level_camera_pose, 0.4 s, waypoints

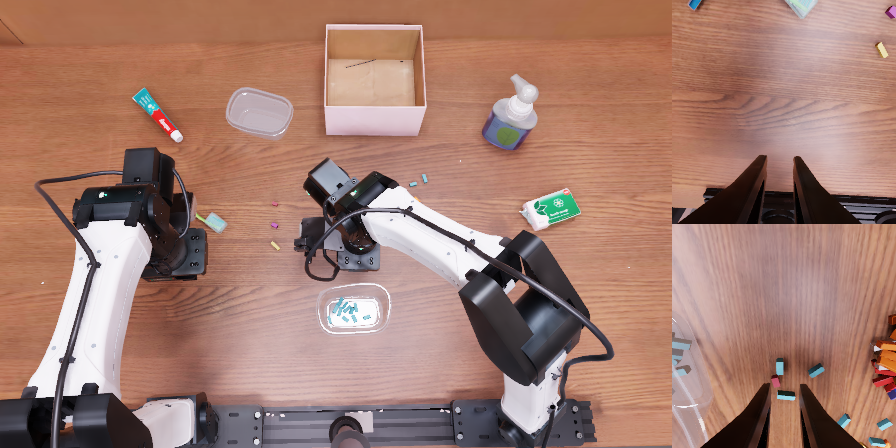R 32 861 258, -3 100 4, 2 -4 100, 18. L -232 769 203, 1 100 0, 100 -1 6, 19. Camera 909, 0 94 34, 100 0 0
R508715315497600504502496600018 L442692301501600500600499506019

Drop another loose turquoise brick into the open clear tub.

R508725313502600498506502600017 L442692301501600500600499506020
